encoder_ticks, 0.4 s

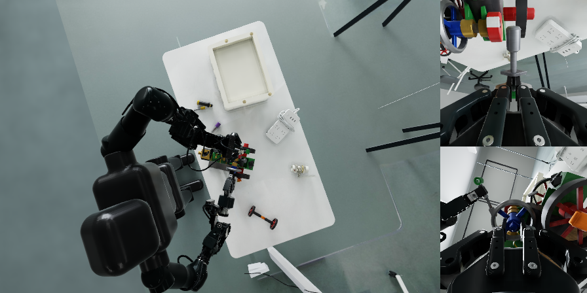R joints 16 -18 40 77 102 -12 -31, 367 -5 197, 52 86 1, 23 -13 -96, 24. L joints -121 26 47 -108 40 6 14, 436 79 284, 59 -36 -72, 53 85 1, 7. Camera 334 84 1414, 1 4 -100, 95 -32 0
2227,1845,2499,2919,3211,1914,1694,24,670,2345,2578,822,2505,2119,2212,7

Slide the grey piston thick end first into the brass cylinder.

2227,1845,2499,2919,3211,1914,1694,20,693,2351,2569,791,2522,2152,2247,0
